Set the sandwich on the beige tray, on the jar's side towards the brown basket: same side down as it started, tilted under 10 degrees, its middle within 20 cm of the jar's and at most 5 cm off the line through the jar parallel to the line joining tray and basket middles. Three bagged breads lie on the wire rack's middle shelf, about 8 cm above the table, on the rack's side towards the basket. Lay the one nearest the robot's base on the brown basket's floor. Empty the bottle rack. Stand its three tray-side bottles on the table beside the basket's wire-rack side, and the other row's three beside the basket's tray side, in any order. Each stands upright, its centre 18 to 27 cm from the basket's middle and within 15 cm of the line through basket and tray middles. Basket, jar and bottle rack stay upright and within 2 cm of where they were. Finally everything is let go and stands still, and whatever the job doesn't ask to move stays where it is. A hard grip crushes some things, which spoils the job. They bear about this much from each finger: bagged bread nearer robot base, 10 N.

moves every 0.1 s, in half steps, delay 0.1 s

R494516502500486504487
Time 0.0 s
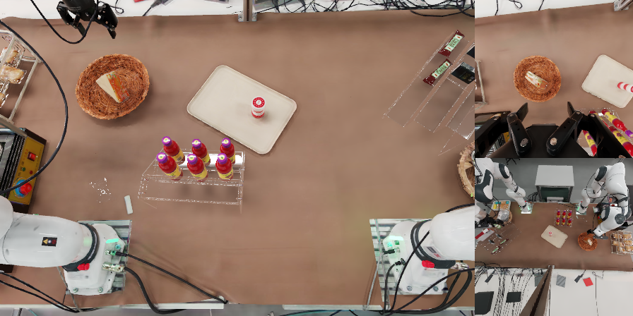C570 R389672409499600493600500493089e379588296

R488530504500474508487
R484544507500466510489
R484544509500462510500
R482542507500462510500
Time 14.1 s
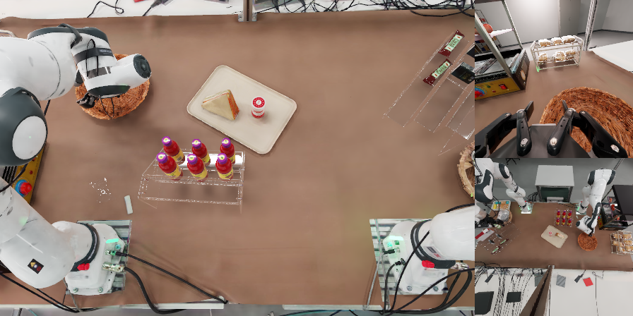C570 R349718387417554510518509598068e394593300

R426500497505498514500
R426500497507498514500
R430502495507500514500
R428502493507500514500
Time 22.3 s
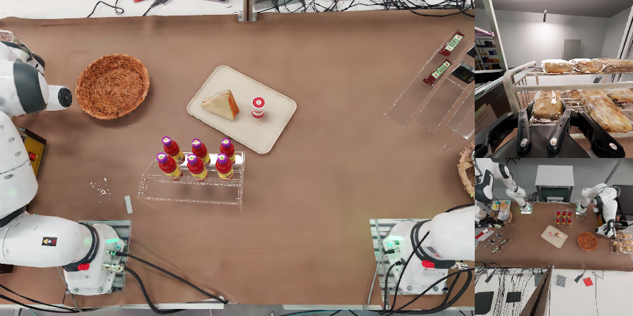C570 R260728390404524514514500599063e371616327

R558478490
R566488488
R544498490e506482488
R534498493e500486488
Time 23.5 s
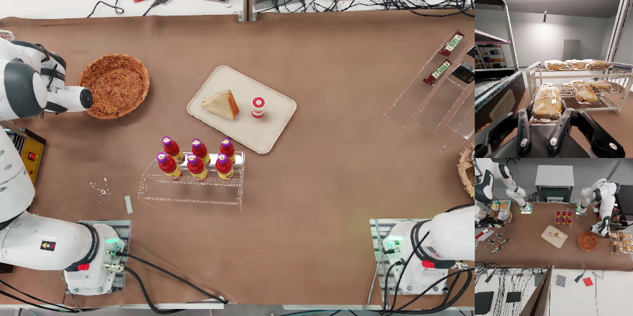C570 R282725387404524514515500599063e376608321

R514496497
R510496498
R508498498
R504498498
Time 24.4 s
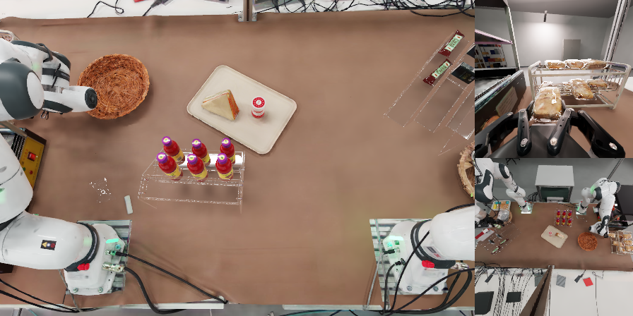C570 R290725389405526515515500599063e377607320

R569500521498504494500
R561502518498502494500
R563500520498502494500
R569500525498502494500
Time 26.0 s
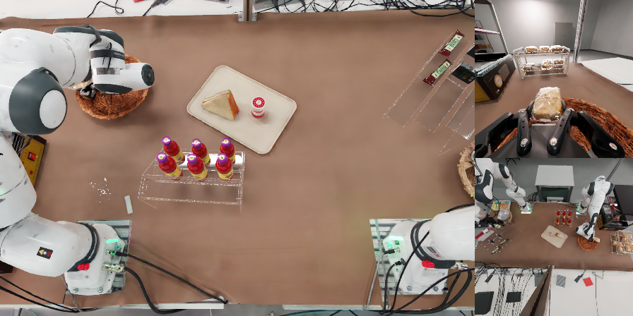C570 R345726407412542522524500597063e391606317

R559524522498500496500
R534522513
R526524511
R524526513
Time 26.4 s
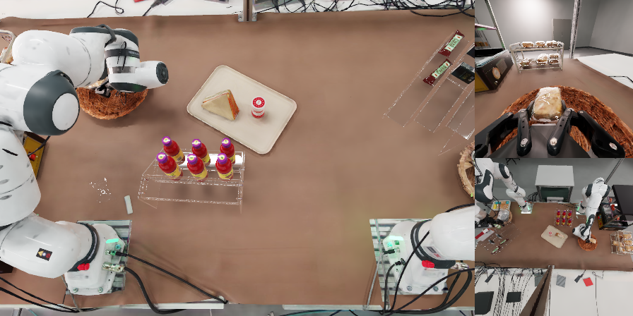C570 R355730410413544522524500597063e395610320

R531534515500502498500
R520524509
R510514504
R508514506
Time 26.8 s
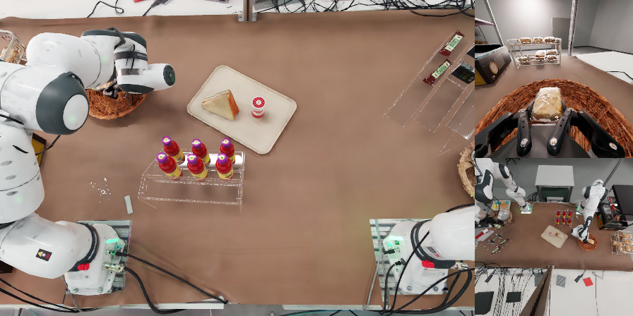C570 R360735412414545522525500597063e397614322

R510520506
R510520506
R508514506
R506508504
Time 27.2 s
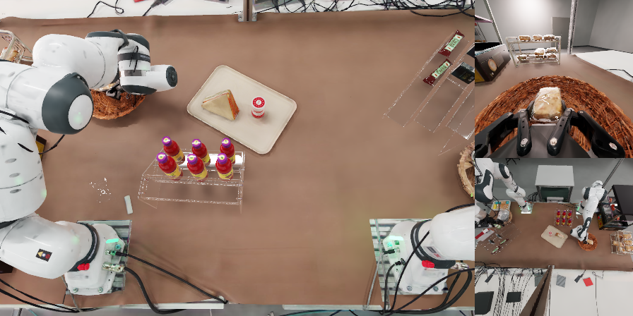C570 R362738412414545522525500597063e398616323

R504510502
R500514502
R500514502
R500510504
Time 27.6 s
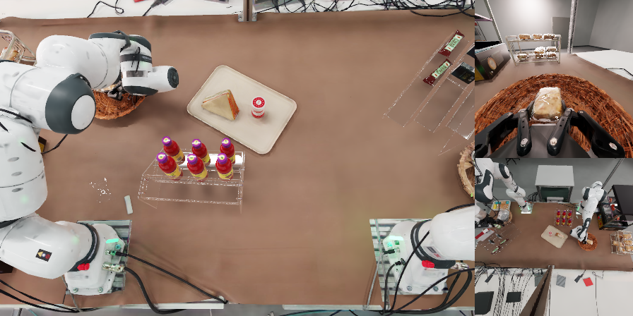C570 R362740412414545522525500597063e398617324

R500502504e510504498
Re510504498
hold
hold
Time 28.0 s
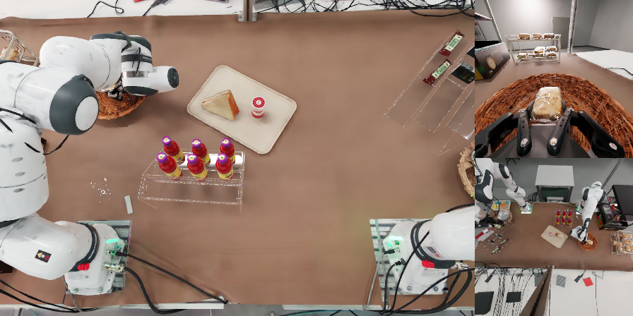C570 R362741413414545522525500597063e399618324

hold
hold
hold
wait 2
R502500500500500500515
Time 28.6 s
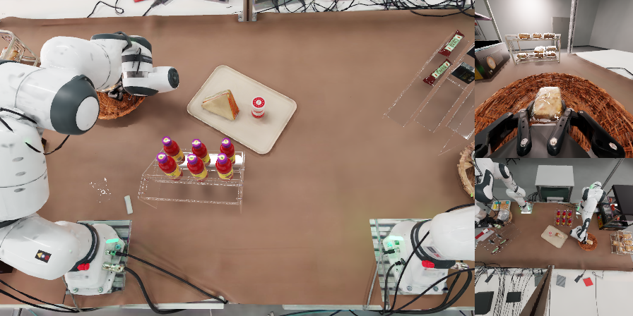C570 R362741413414545522525500597063e400618324

R500500500500500500515
R510456496498500500514
R518412493
R539386471488508490500
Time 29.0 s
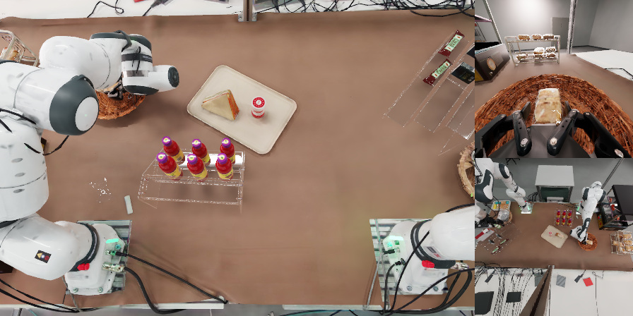C570 R364733413414545522525500597078e398613320

R552400452477518481500
R546444442473522477480
R538468449475522479480
R538486451473522479482
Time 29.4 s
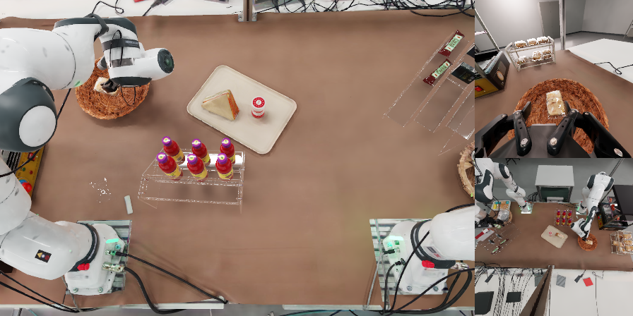C570 R374718404425561525540512591066e392596305

R542484452473522479492
R542476452475522479500
R540478451475522479500
R542482450473522479500
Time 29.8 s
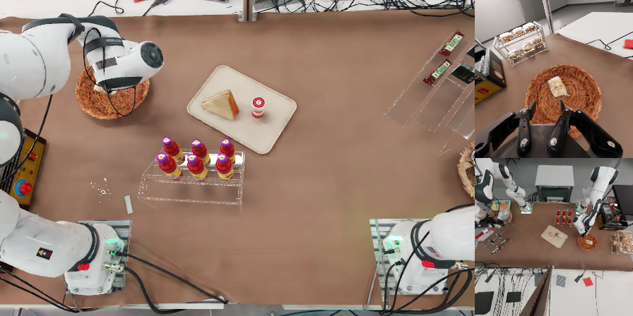C570 R383714395439575524557521579058e387589294

R542480452473522479500
R542480452473522479500
R542480450473522479500
R544480452473522479500
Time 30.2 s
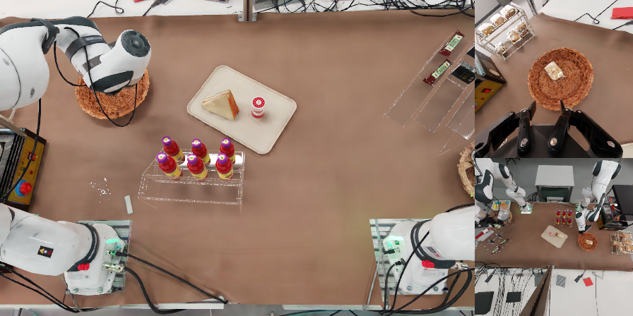C570 R392710386454587517573526563058e384584284

R546480450473522479500
R546480450473522479500
R544478450473522479500
R544478452473522479500
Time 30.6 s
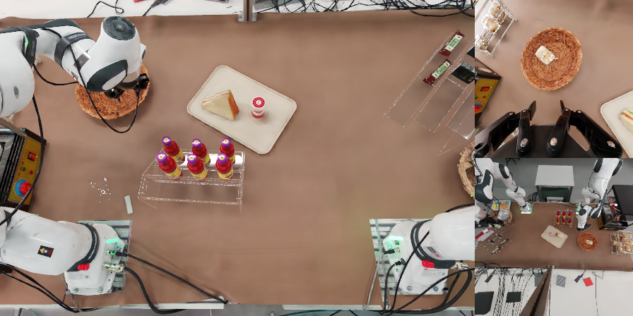C570 R401706377470595506586524545058e382582277

R546478450473522479500
R548478452473522479500
R548478452473524479500
R546478452473524479500
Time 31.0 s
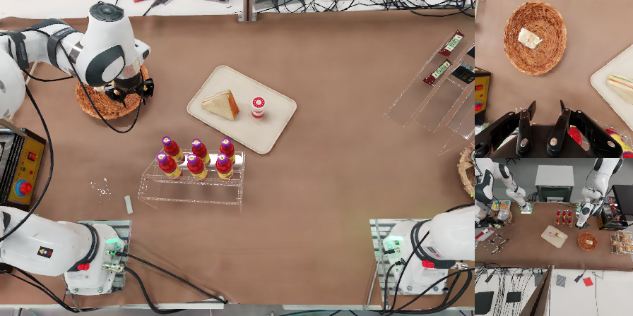C570 R411702367484598490595517525058e382581274

R546478454473522479500
R548480452475520481500
R552482450475520481500
R554490448481516485500
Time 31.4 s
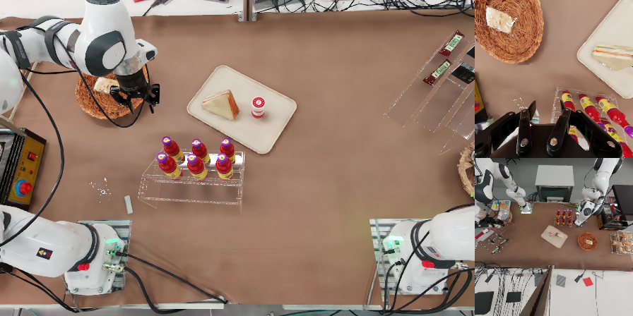C570 R421698357496596474600506507058e382581274

R552494450486512489500
R550496450488510492500
R529498465492506496500
R521502473
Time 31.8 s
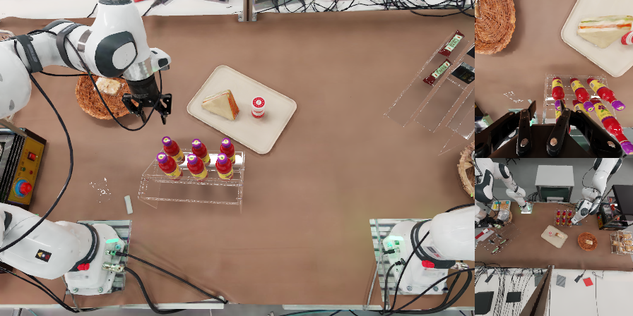C570 R431697348500594466600500500058e383581273

R523506473
R531506467
R521504477
R509508484
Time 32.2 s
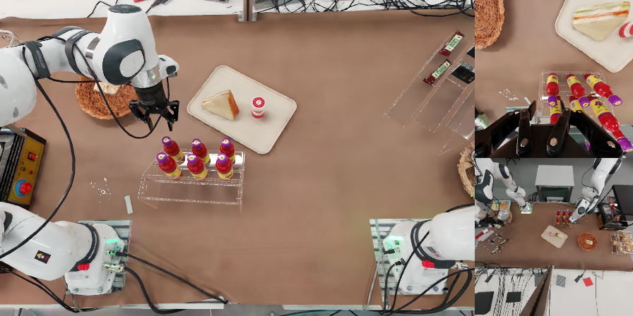C570 R436698343499594466600501499058e384581272

R505514486
R505516486
R504514488
R504512488
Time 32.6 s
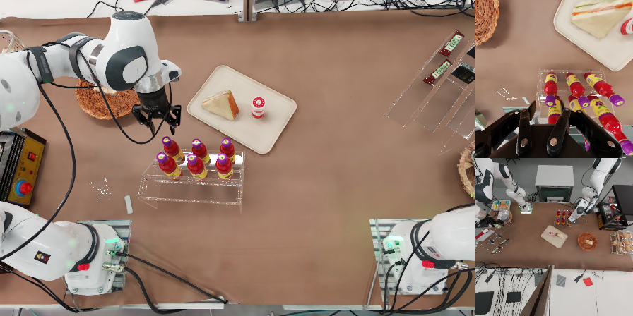C570 R437701341499594466600500499058e384581272

R506512488
R506512488
R502508492
R500504496
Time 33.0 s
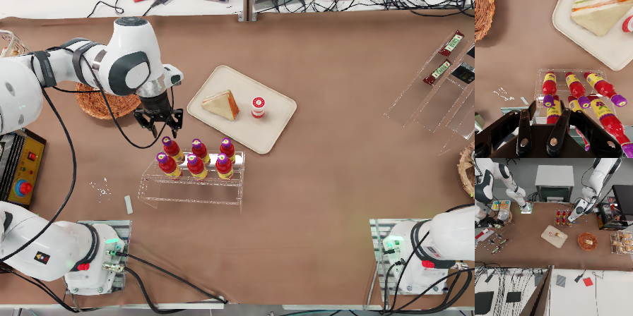C570 R438703340499594466600500499058e384581272

hold
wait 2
R500512494
R500520492
R500526492
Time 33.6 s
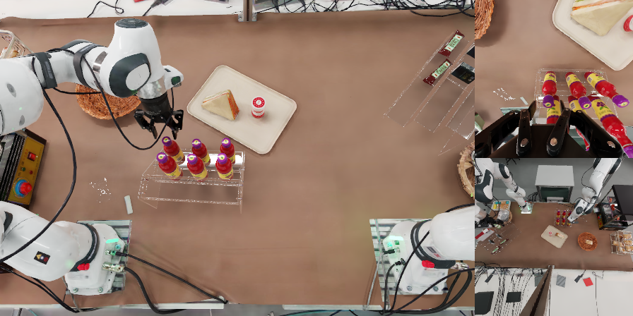C570 R437704339499594466600501500058e384581272

R500520494
R500514494
R500510494
R500512494
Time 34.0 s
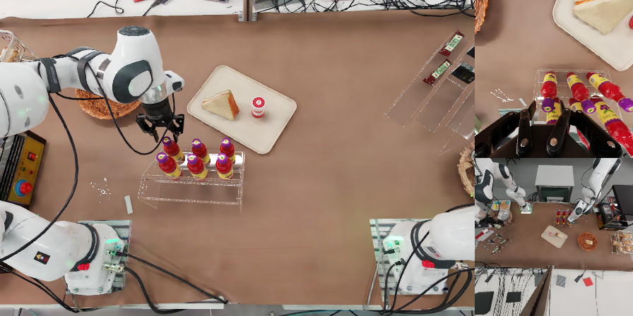C570 R437708338499594466600501500058e385582273

R500514494
R500512496
R502508498500500498460
R502504498500500498460
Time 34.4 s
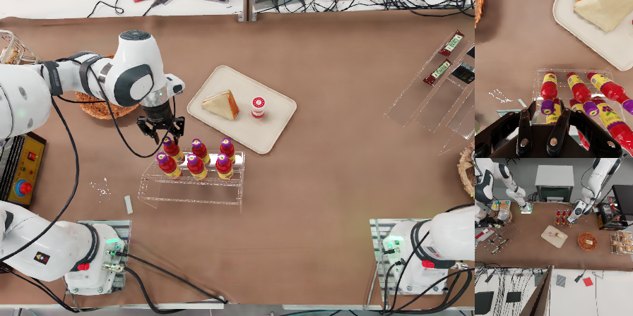C570 R438709337500594466600500500056e385582273

R500502498500500500460
R498502498500500500460
R498500500500500500465
R498500500500500500471
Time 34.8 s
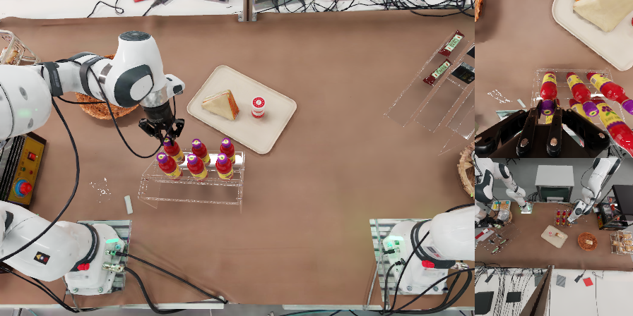C570 R438710337500594466600500500029e385582273

R498500500500500500471
R498456500500500500471
R498410500
R495378522
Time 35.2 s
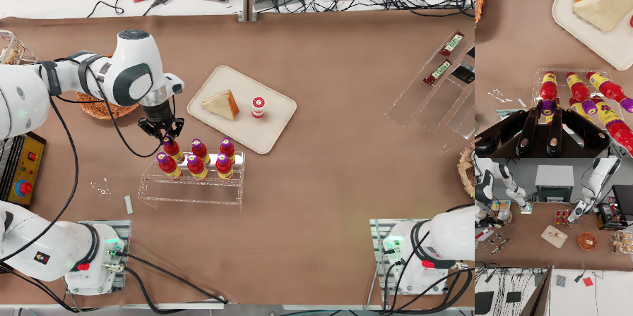C570 R438702337500594466600499500029e384581272

R488386544
R481414571
R479420579
R469436567
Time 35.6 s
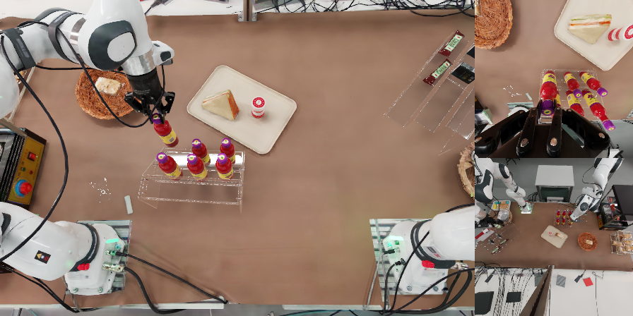C570 R434682350501594467600499500029e382581270

R462452553
R450476540
R443482538
R435492530
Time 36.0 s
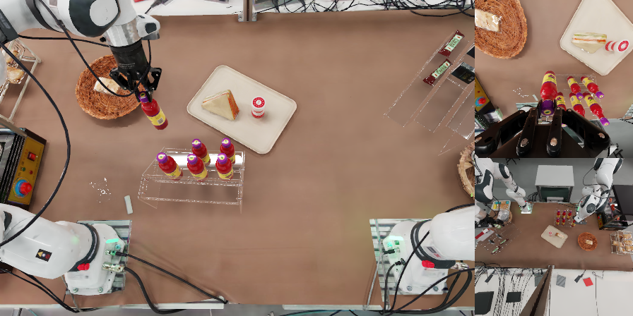C570 R426676358500594466600500500029e382582274

R433498525
R433504521
R433504521
R431504521
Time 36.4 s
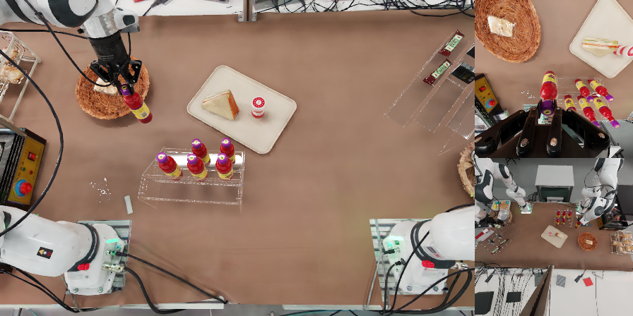C570 R411676364500594466600500500029e380582276

R431504521
R433506523
R435504524
R433504525
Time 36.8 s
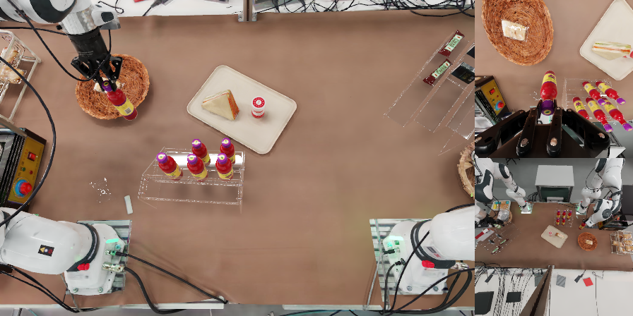C570 R397678368500594466600500500029e378582278

R431504523
R431504523
R433504523
R433504525
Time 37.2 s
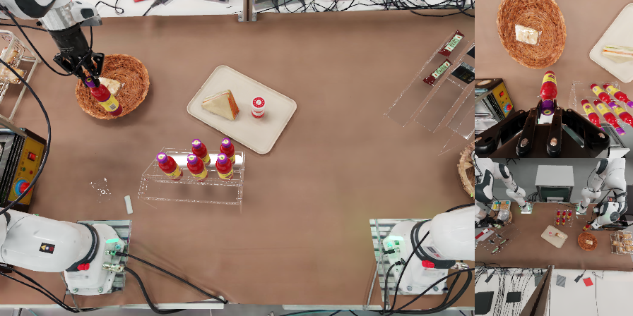C570 R382679373500594466600500500029e377583281

R433504525
R433504523
R433504523
R431504523
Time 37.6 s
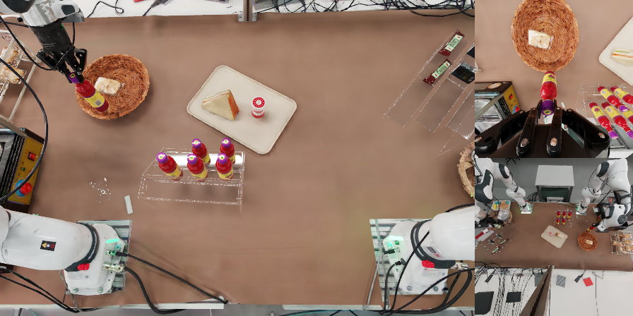C570 R370680377500594466600500500029e376584285

R431504525
R433504523
R433502523
R433502523
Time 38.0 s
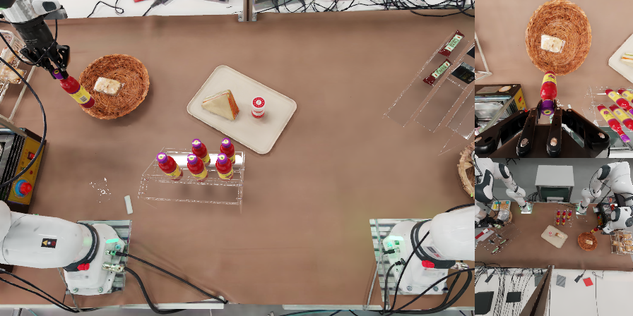C570 R354682382500594466600500500029e373587292

R431502523
R431504523
R433502523
R433504523
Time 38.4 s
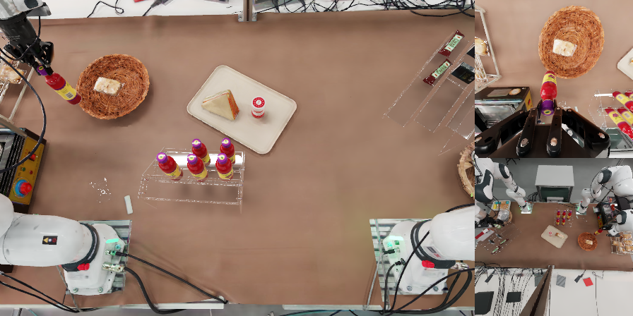C570 R342683386500594466600500500029e371589297

R433504521
R433506523
R435510524
R437518524
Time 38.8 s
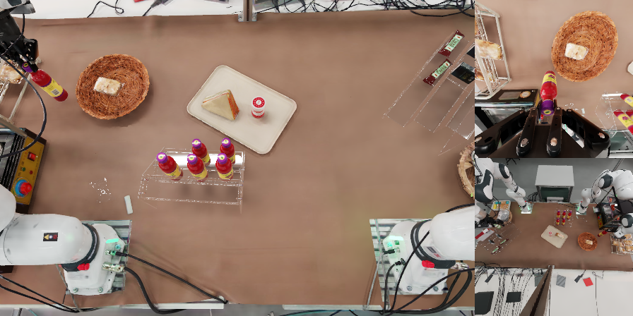C570 R327685391500594466600500500029e368594305

R439522522
R443532522
R447538520
R459552516
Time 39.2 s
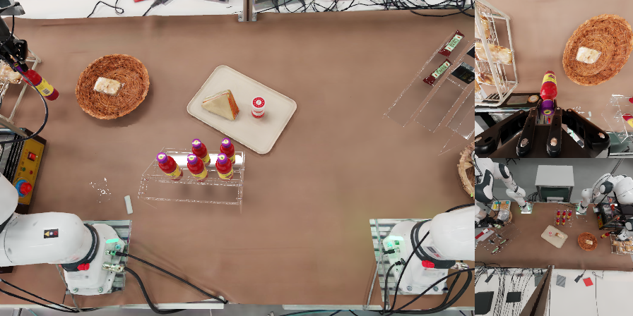C570 R314693395500594466600500500029e363601313

R467552515
R484532509
R492526506
R496524504
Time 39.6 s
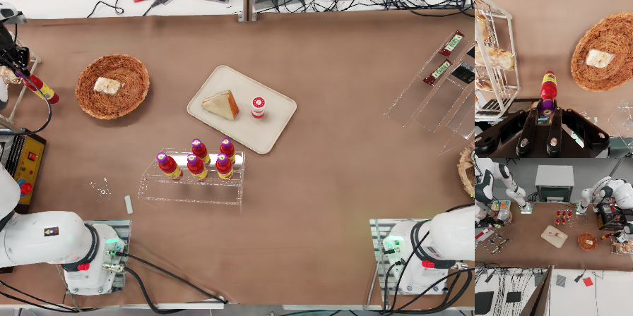C570 R309701396500594466600500500029e361606317

R494534504
R496530504
R498516504
R500510502
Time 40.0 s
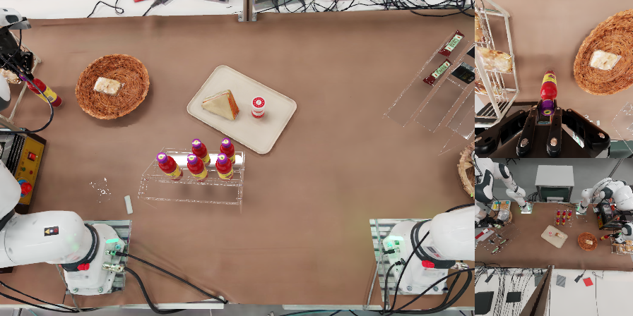C570 R308707397500594466600500500029e360607318

R500512502
R500516500
R500512502
R502508502
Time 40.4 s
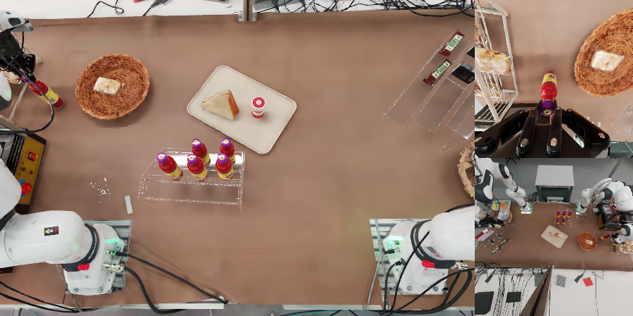C570 R308710397500594466600500500029e360608319

R502508502
R502506500
hold
hold
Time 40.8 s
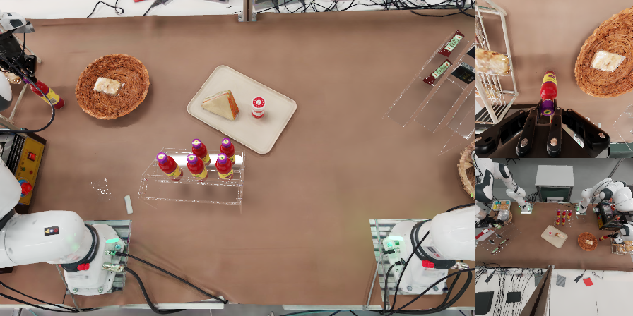C570 R308711397500594466600500500029e360608319

hold
R500502500500500500530
R500500500500500500530
R500476500500500500530
R500450502500500500522
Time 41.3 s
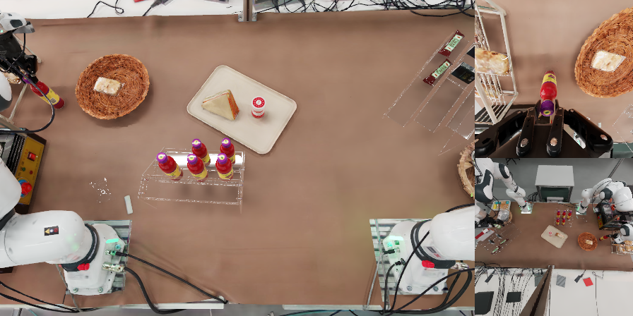C570 R308711397500594466600500500046e360607318

R524424491498500500512
R547420480
R567454473
R567486473
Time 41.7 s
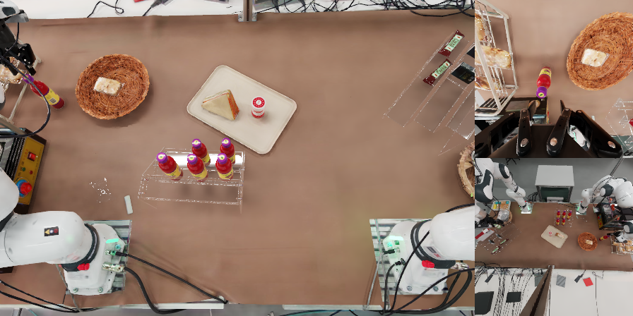C570 R316696395500594466600500500058e363602313

R563508470
R563504474
R565492472
R565494472
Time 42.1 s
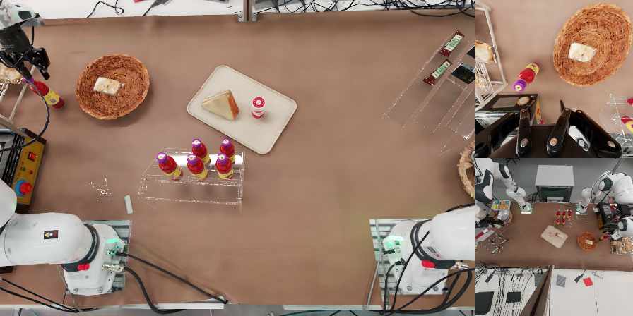C570 R330697389501594465600499500058e367595306

R563498472
R563500474
R565496474
R565496472
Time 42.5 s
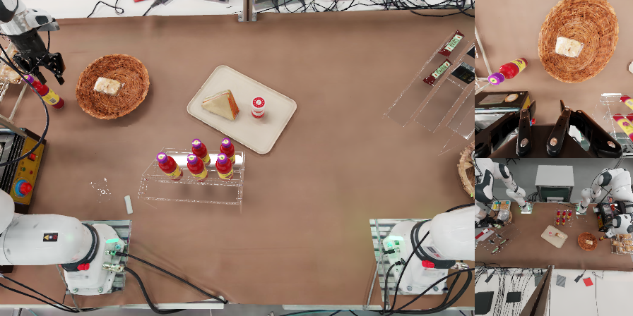C570 R343697385501594465600499500058e371591300

R563498472
R563498474
R563498474
R567498475
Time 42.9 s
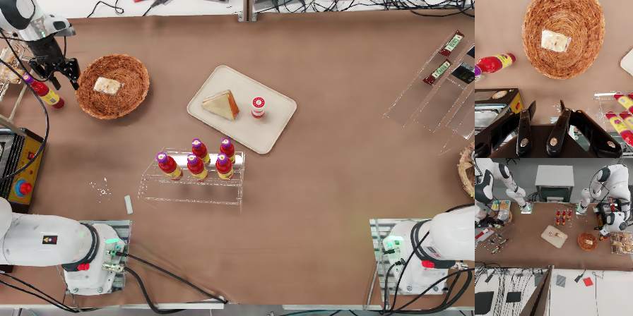C570 R358696379500594465600500500058e374587293

R565498474
R565498474
R565498474
R567498475
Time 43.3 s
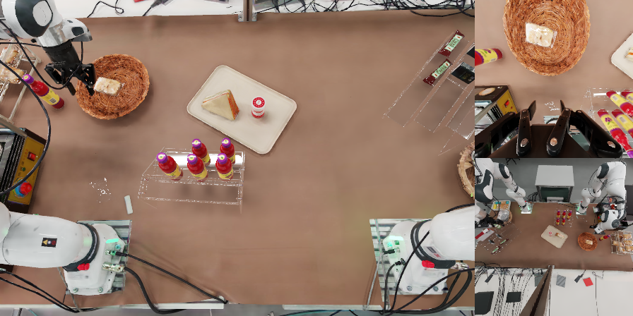C570 R370696374500594465600500500058e376585288

R567498475
R567498475
R565498474
R565496476
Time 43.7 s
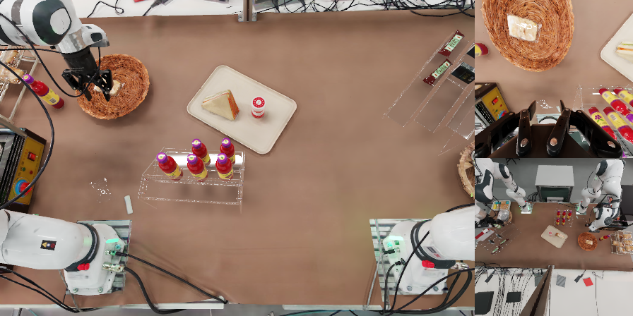C570 R386696368500594465600500500058e378583283

R565496476
R567496475
R567498475
R567498475
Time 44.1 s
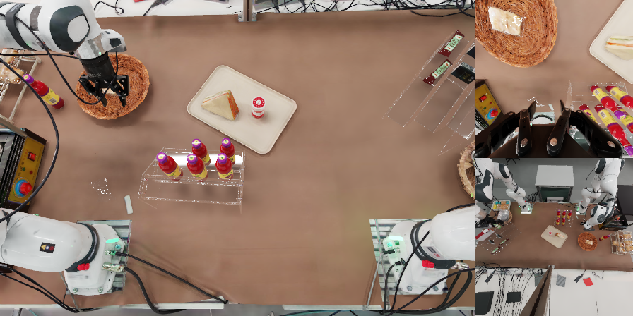C570 R400696363500594465600500500058e380582279

R565498476
R565498476
R565498476
R567496475
